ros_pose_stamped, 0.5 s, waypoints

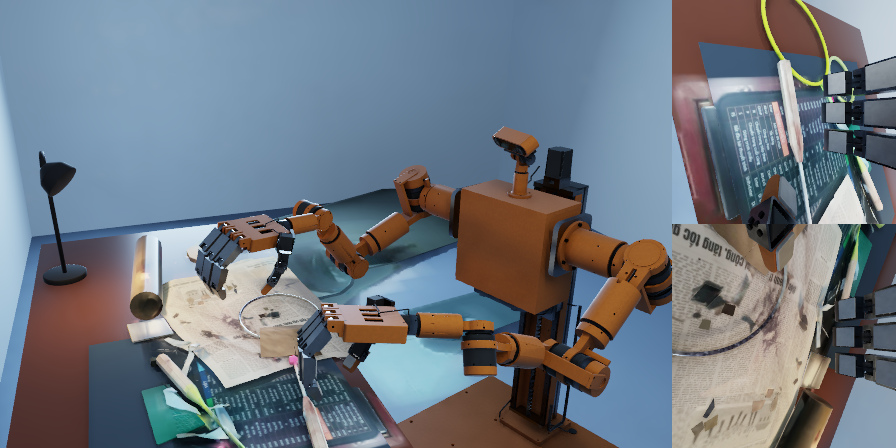R 764 -261 133, 0 0 -100, -69 72 0, 80, tips -133 -43 139, -184 -134 129, -161 -164 127, -135 -189 114. L 797 162 109, 1 0 -100, 96 28 1, 66, tips -134 56 132, -160 131 127, -135 158 127, -108 181 116. Base. Head -17 35. Camera 1507 1076 858, -57 -75 -34, -79 61 0
right_pose: {position: {x: 0.7643, y: -0.2607, z: 0.1329}, orientation: {x: 0.375, y: -0.927, z: -0.001, w: 0.000}}
right_gripper: {position: 0.0804}
right_thumb: {thumb_x: -0.1328, thumb_y: -0.0431, thumb_z: 0.1390}
right_index: {index_x: -0.1840, index_y: -0.1337, index_z: 0.1287}
right_middle: {middle_x: -0.1609, middle_y: -0.1637, middle_z: 0.1265}
right_ring: {ring_x: -0.1354, ring_y: -0.1891, ring_z: 0.1136}
left_pose: {position: {x: 0.7972, y: 0.1623, z: 0.1091}, orientation: {x: 0.600, y: 0.800, z: 0.001, w: 0.003}}
left_gripper: {position: 0.0661}
left_thumb: {thumb_x: -0.1339, thumb_y: 0.0556, thumb_z: 0.1319}
left_index: {index_x: -0.1604, index_y: 0.1309, index_z: 0.1272}
left_middle: {middle_x: -0.1348, middle_y: 0.1577, middle_z: 0.1267}
left_ring: {ring_x: -0.1078, ring_y: 0.1810, ring_z: 0.1161}
base: {forward: 0.0000, left: 0.0000, turn_left: 0.000}
head: {pan: -0.294, tilt: 0.609}

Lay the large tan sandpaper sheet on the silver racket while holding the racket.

right_pose: {position: {x: 0.7613, y: -0.2696, z: 0.1349}, orientation: {x: 0.375, y: -0.927, z: 0.000, w: 0.003}}
right_gripper: {position: 0.0803}
left_pose: {position: {x: 0.7946, y: 0.1639, z: 0.1156}, orientation: {x: 0.601, y: 0.800, z: 0.001, w: 0.001}}
left_gripper: {position: 0.0690}
left_thumb: {thumb_x: -0.1338, thumb_y: 0.0552, thumb_z: 0.1322}
left_index: {index_x: -0.1638, index_y: 0.1339, index_z: 0.1268}
left_middle: {middle_x: -0.1381, middle_y: 0.1608, middle_z: 0.1263}
left_ring: {ring_x: -0.1109, ring_y: 0.1841, ring_z: 0.1155}
base: {forward: 0.0000, left: 0.0000, turn_left: -0.001}
head: {pan: -0.292, tilt: 0.609}
